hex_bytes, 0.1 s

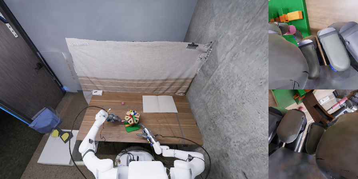R 59 1195 473, -95 21 21, -21 3 -98, 92, tips -23 -114 238, -28 -219 239, 4 -138 136, 28 -137 128, 36 -151 114. L -138 1203 579, 75 44 -50, -17 85 49, 11, tips -50 157 217, -49 176 219, -24 140 124, -1 144 121, 16 150 113. Camera 1317, 1 74 67, 100 -1 0

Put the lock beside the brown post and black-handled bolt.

8008008008008008000008008008008008008008008008008008008008008008007E87FF814800800800FFF800800800800800800800800800800800800800800800
